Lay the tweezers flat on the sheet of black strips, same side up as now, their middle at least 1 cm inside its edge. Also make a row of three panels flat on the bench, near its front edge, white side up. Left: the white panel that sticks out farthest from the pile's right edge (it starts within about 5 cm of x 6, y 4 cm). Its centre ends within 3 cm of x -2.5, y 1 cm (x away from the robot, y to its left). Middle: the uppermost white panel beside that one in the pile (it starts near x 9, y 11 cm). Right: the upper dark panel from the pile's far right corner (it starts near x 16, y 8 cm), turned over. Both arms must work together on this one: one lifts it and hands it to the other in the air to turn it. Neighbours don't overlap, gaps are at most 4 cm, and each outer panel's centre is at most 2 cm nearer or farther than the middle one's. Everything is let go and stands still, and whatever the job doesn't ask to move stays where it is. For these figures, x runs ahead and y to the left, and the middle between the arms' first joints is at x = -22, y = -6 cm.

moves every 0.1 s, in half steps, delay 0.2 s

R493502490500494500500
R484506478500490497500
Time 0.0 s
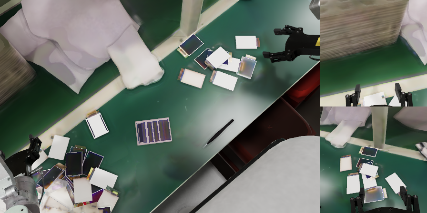C572 R570681352429559539548501588071e631643248 L411685285459559570586501550070e467674173

R465514454499478494500
R448518433499466492500
R436524415497458490500
R429526404497452490500
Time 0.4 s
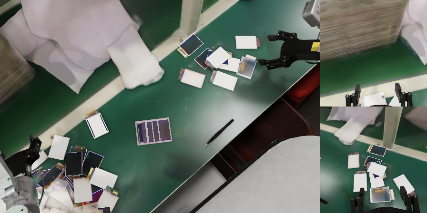C572 R565683346427561531538499592071e632641249 L411685285459559570586501550070e467674173

R427528400498450489500e531460536
R426526402498450489500e532460551
R435528404498452486500
R439528412502452484500
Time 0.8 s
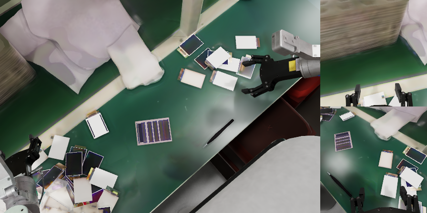C572 R549689325426567502501499600071e637635256 L411685285459559570586501550070e467674173

R457528430507456478500
R472526447510458473500
R489528464516462469500e505462611
R501528476519462464500e497454620
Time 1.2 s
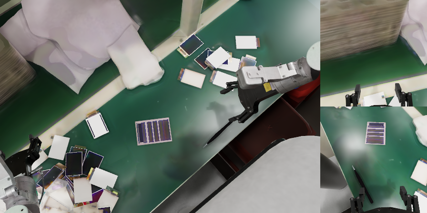C572 R540695310440579483470498596071e640629273 L411685285459559570586501550070e467674173

R508530479520462460500
R506528482520462463500
R505524486520464467500
R506518492520468470500
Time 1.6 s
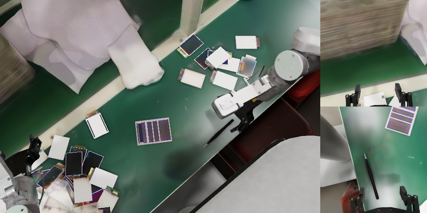C572 R542702305468593482447498585071e637623295 L411685285459559570586501550070e467674173

R500506507517478480500
R487500508513486490500e472546517
R480496503506494499500
R486494502
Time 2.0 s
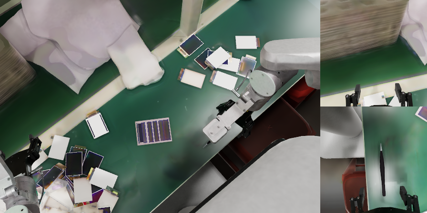C572 R544706303488599488434502575071e629621310 L411685285459559570586501550070e467674173

R497498500
hold
hold
hold
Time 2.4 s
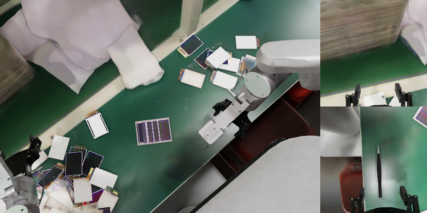C572 R543706303488599488433501575071e628624310 L411685285459559570586501550070e467674173

hold
R495502496499500502493
R493504492498500503493
R488510486495500506476
R484514478492500507479
R485518476491500506470
R482520477492500507480e497512498
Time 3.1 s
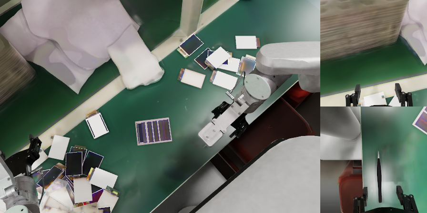C572 R541707301484598486433500574053e628625309 L411685285459559570586501550070e467674173

R488520486495502504484e497508500
R495518494496500502492
R497516500
R501516498
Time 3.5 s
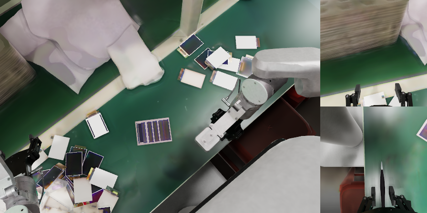C572 R538710297480596482433500574026e627628309 L411685285459559570586501550070e467674173

R503512500
R503508500
R502504501
hold
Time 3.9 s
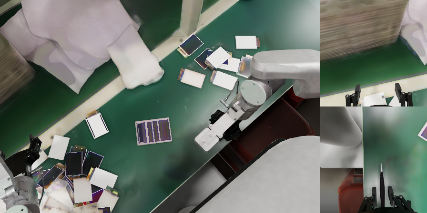C572 R537712297480596481433500574023e627630308 L411685285459559570586501550070e467674173

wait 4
R500502500500500500494
R500504500500500500494
R501504498500500500489
R501502498500500500490
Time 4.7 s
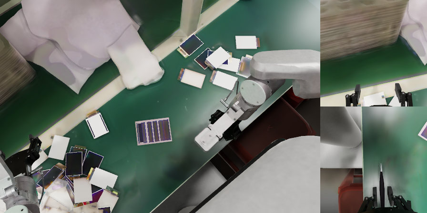C572 R537713298480596481433500574020e627630308 L411685285459559570586501550070e467674173

R501502498500500500492
hold
hold
hold
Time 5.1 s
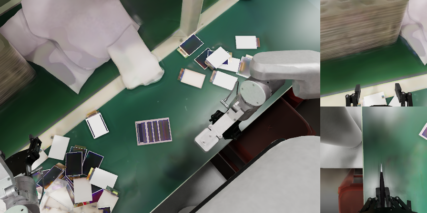C572 R537713297480596481433500574009e627630308 L411685285459559570586501550070e467674173

R500492500
R500484500
R500470500
R500462500
R500468500
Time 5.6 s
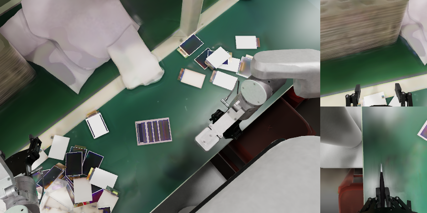C572 R538711298480596481433500574009e627629308 L411685285459559570586501550070e467674173

R498476499
R500486497
R498494499
hold
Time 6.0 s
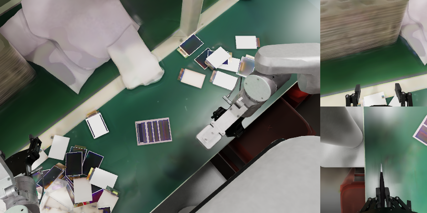C572 R538706298480596481433500574009e628626310 L411685285459559570586501550070e467674173

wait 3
R490498500
R480498500
R453500502
R434502505
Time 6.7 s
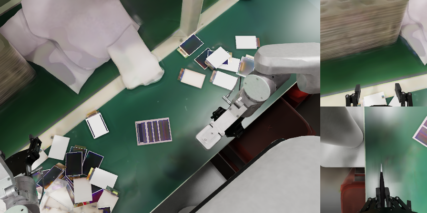C572 R537706297480596481433501574009e626628310 L411685285459559570586501550070e467674173

R405500507
R393498510e401560546
R384496508e392544551
R386496515
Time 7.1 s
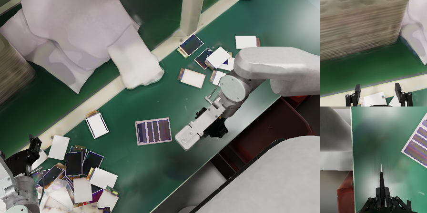C572 R522707297481596480433503574009e613642313 L411685285459559570586501550070e467674173

R390498510
R395498507
R415502507e416500529
R432508504e432490527
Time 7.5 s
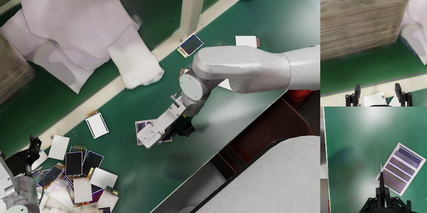C572 R504708298480596481433501574009e595648320 L411685285459559570586501550070e467674173

R460514510
R476516505
R492518501
R497518500e494488511
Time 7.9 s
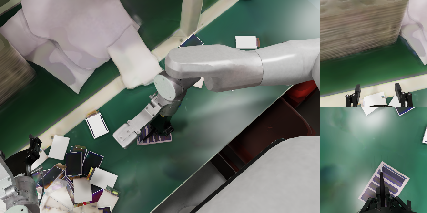C572 R493710299479596481433500574009e584649323 L411685285459559570586501550070e467674173

R500514500e496482515
R501508508
R500502507
hold
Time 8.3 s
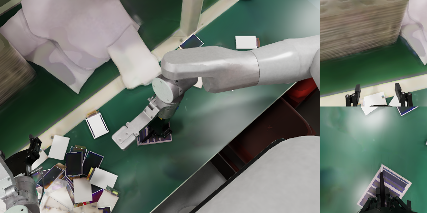C572 R492713299479596481433501574009e583648324 L411685285459559570586501550070e467674173

hold
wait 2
R500502500500500500518
R500500500500500500518
R500500500500500500513
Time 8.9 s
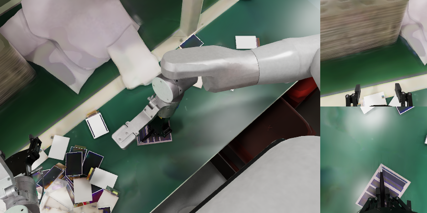C572 R492713299480596481433500574011e583647324 L411685285459559570586501550070e467674173

R498502503503502500506
R499504504
R498504506
R498502506
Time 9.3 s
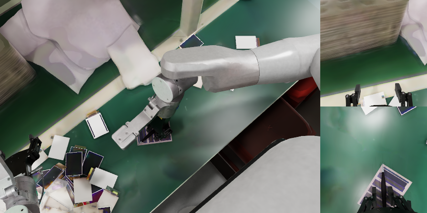C572 R492712298480596480433501574024e583647325 L411685285459559570586501550070e467674173

R498502506
R498496506 L504502498499506502500
R499488504 L507502498495510504500
R506472509495500506500 L516508492488522509500
R513460512490500513500 L525510494484532511500e424446448
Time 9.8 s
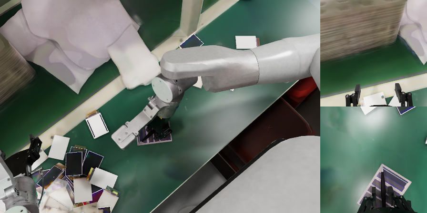C572 R492712299480596481433501575025e584647325 L412685285460559570588502548070e465673171

R530456527482502521507e584466501 L527512488479540514500e403424443
R542456531476502529507e609458491 L531514486477546518500
R556460552473504532510 L529514484478548519500
R562464547468504533507 L529514484477548518500
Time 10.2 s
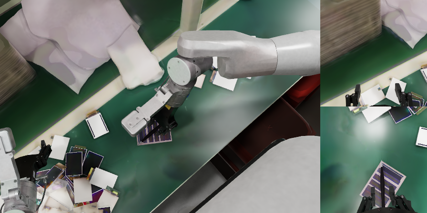C572 R494703301468590470432500574030e594642324 L418687284473564572596513524070e451662163

R568472553468506533510 L525516484477546518500
R568474553468506533507 L525512486478546519500
R568474553468504533510 L526514485477546518500
R564474551468504533507 L527512488480546517500
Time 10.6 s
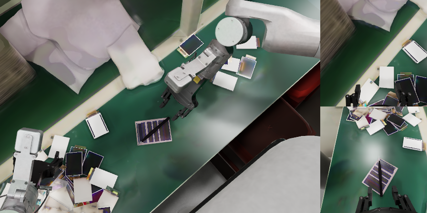C572 R504693310444567451433499574041e614633320 L426690281490573567596525486070e436645159

R562472551465504534510 L526510489480546517500
R561472548465504534507 L528510489478546516500
R549476544472504531508 L527508490480546517500
R542478537474504528505 L529510492481546516500
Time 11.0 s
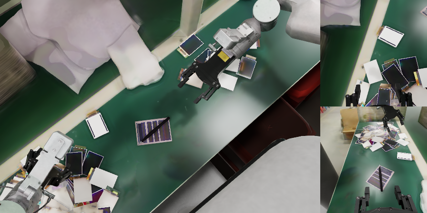C572 R516684319430534438434499575052e620629317 L433694278503583555581530450070e428636163

R526484525480502520505 L533510492481546516500
R525488526492500511500e465418564 L533510492481546516500
R516488529498502506500e465428554 L533508492479548514500
R511490526e470444540 L532510494479548514500
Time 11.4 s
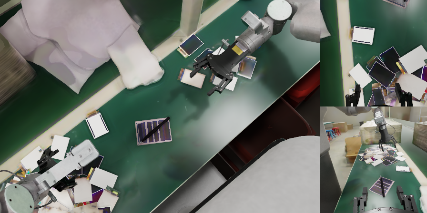C572 R523680323425511435435501576059e617627320 L439697275509591539555528421070e423634171

R507492520e477460528 L532510494481546516500e477480560
R500492513 L533510492481546516500e478474563
R496494505 L529508492480548517500
L530510493481548516500
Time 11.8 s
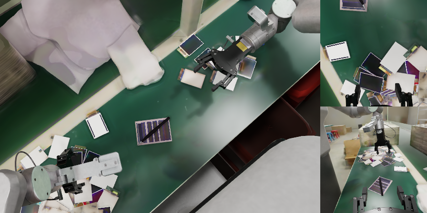C572 R525679326424509436436501577060e612618327 L446699272510597521522519404070e419633182

L528510493482542514500
L520506493484538515500e486436575
L512504497489528512500
L504500501494516508500
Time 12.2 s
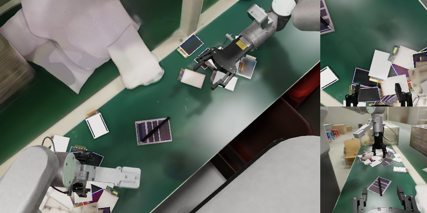C572 R525679326424509436436500577060e611617328 L453702269504600505489505401070e416625195

L500502500498506503500
Le498484509
Le498486506
L496498502
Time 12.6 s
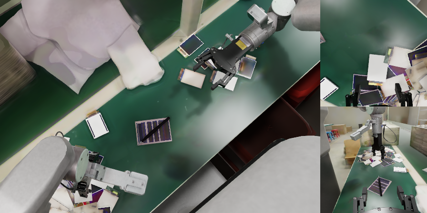C572 R525679326424509436435500576060e611617328 L455702269500600501478501402070e415620202

hold
hold
hold
hold
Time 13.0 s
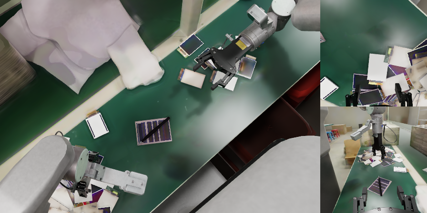C572 R525679326424509436435500576060e611617328 L454702269500600500478500402070e415619203

L504506498499504502495
L507510498500508503495
L514518495501514506487
L520526493502518507489e500474530
L523530492501516506487e502468534
L509526494500514507492
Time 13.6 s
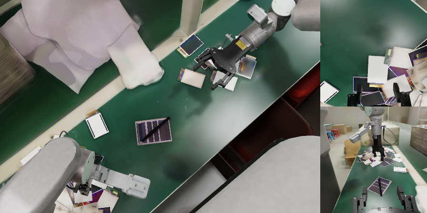C572 R525679326424509436435500576060e611617328 L456705269497600502472501404060e415619205

L507522498500508503495
L504518495
L501512496e501472518
L501508498e502464524
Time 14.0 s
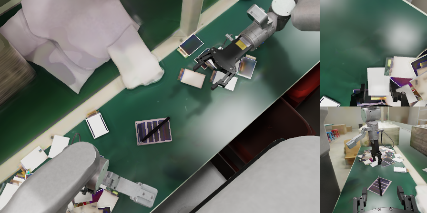C572 R525679326424509436435500576060e611617328 L458710268494600503465501406050e416615210

L493502500
L494502498
L496502499
L497502498
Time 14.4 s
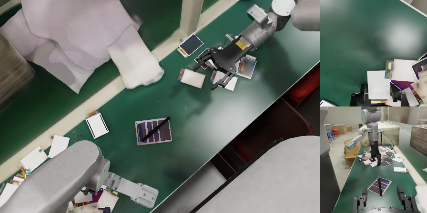C572 R525679326424509436435500576060e611617328 L459711268495600503464501407050e416612212

L497502498
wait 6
L498502499499500502495
L498502499499500502495
L498502499500500500494
L499502502500500500494
L499500502500500500494
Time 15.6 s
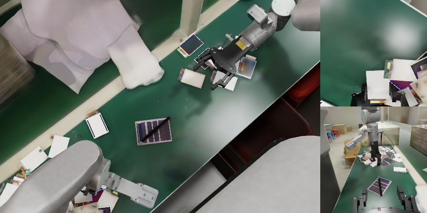C572 R525679326424509436435500576060e611617328 L459711268494600502464500407046e416612212

L499500502502500501494
L500500503503500500494
L500502503501502498495
L500502503500500500507
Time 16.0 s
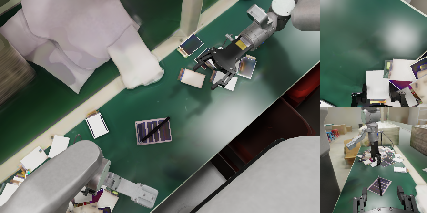C572 R525679326424509436435500576060e611617328 L459711268494600502465500407043e416612212

L505500514
L511498526
L510494523
L510488510e504472518
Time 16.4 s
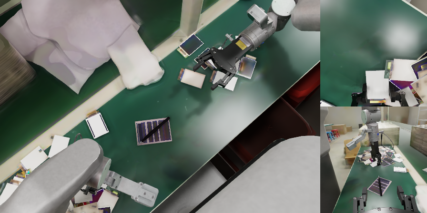C572 R525679326424509436435500576060e611617328 L459711270493600502465499406043e417611214

L510480507e504462518
L506472512
L510470510
L512470511
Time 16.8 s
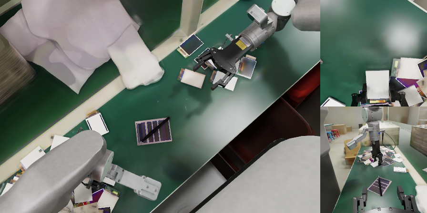C572 R525679326424509436435500576060e611617328 L460709271494600502465499406043e418608218

L512476511e506466515
L508482509e508462516
L500488503
L502496501
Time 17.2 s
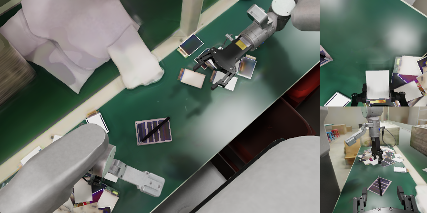C572 R525679326424509436435500576060e611617328 L462705273494600502465500406043e418604220

L504498501
L504498501
L503498500
hold
L507498498501498498500
L509500494501494498500
L513502490501482496500
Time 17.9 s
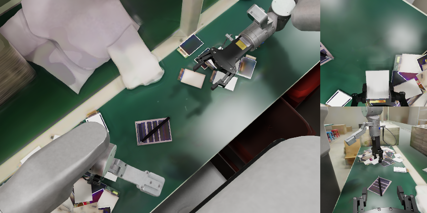C572 R525679326424509436435500576060e611617328 L462704273494600502465500406043e419601220

L519504484500474493500
L526504479500468493500e496506492
L530504477502464491500e497510490
L528504476500464493500
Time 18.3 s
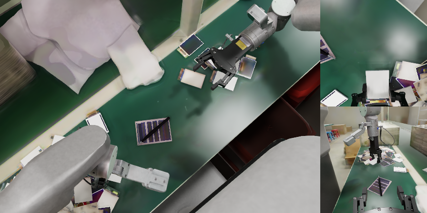C572 R525679326424509436435500576060e611617328 L465704271497600502480501402043e418603219

L529506474502464491500
L532506474502464491500
L533506472500462490500
L534504475500462490500
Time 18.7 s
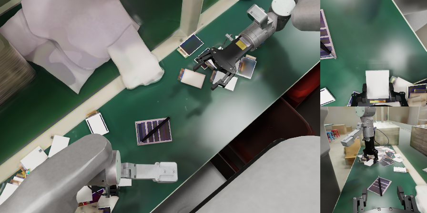C572 R525679326424509436435500576060e611617328 L471705266501600503511503401043e417609215

L532504474502462491500
L534506475502464491500
L536506472501464488500
L531506476502464491500
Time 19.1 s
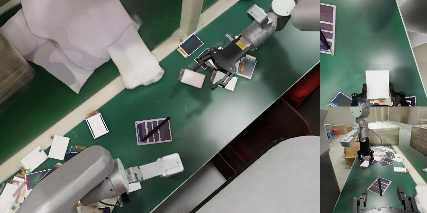C572 R525679326424509436435500576060e611617328 L476705262505600505535503407043e416616211

L520504477501462496500e497480500
L516508479501468496500e499502494
L515512484501476496500
L510520487500488497500
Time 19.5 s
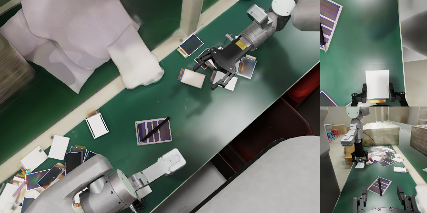C572 R525679326424509436435500576060e611617328 L482706258510599508558501418043e416617209

L508522493
L502520497e502482521
L500520497e501470528
L492514501
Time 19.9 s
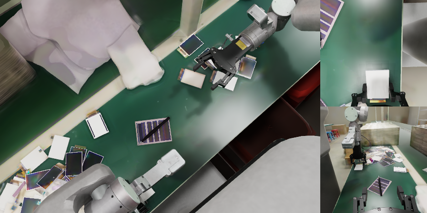C572 R525679326424509436435500576060e611617328 L484710256511599509564500423043e416620208

L494510501
L499504502e502484514
Le502484514
L496500502
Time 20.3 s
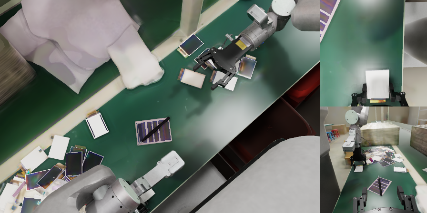C572 R525679326424509436435500576060e611617328 L484712256511599509564500423043e416616211

hold
hold
hold
L500500500500498500514
L500500500500498500507
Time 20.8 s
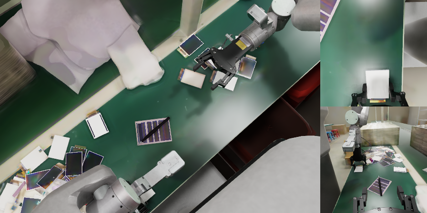C572 R525679326424509436435500576060e611617328 L484712256511599509564500423043e416615212

hold
hold
hold
hold
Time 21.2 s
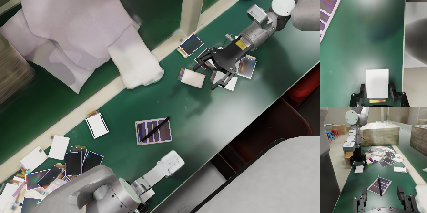C572 R525679326424509436435500576060e611617328 L484713256511599509564500423050e416615212

L500492500
L500482500
L493470502500496503500e499460504
L486462505502490504500e498448503
L467462508502480507500
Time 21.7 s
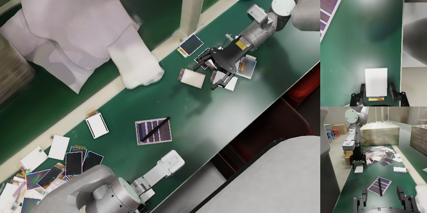C572 R525679326424509436435500576060e611617328 L484710255511599508566499425050e416613211

L455466506502472507500
L442476511504462511500
L434484511504454511500e497464480
L433490510504452511500e499460484
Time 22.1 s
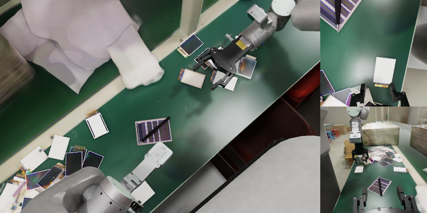C572 R525679326424509436435500576060e611617328 L477704256505599510578503437050e415606209

L424490511504450515500
L427492510502450514500
L428492509503452512500
L437494508503458512500
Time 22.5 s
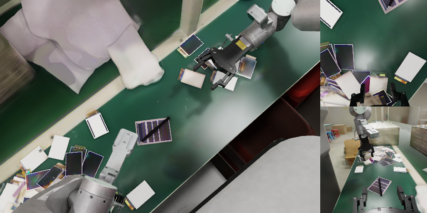C572 R525679326424509436435500576060e611617328 L464702258493599512594511469050e415601205

L446494505503464510500
L464496505501476506500
L475496504499484504500
L486498502500492503500
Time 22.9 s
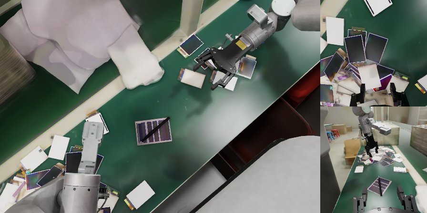C572 R525679326424509436435500576060e611617328 L452701259483598510598518497050e415600204

L494498501
hold
hold
hold
